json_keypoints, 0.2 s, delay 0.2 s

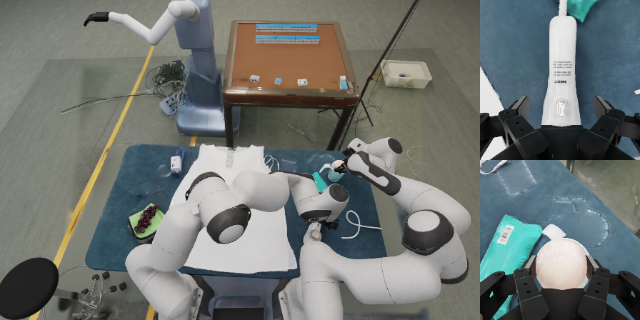R 575 -483 119, 29 31 -91, 74 -68 0, 58. L 281 -338 85, 0 0 -100, -33 -94 0, 82. Camera -118 -31 1212, 55 4 -83, 3 -100 -2
{"right": {"points": [540.7, -520.7, 228.2, 546.3, -457.0, 119.5, 603.7, -509.6, 119.4]}, "left": {"points": [280.5, -337.7, 204.6, 264.1, -386.2, 84.6, 297.6, -289.6, 84.6]}}

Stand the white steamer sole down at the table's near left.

{"right": {"points": [540.5, -521.2, 228.7, 540.1, -452.3, 119.9, 609.2, -515.6, 119.9]}, "left": {"points": [280.4, -337.7, 204.6, 273.9, -357.7, 84.6, 287.6, -318.1, 84.6]}}
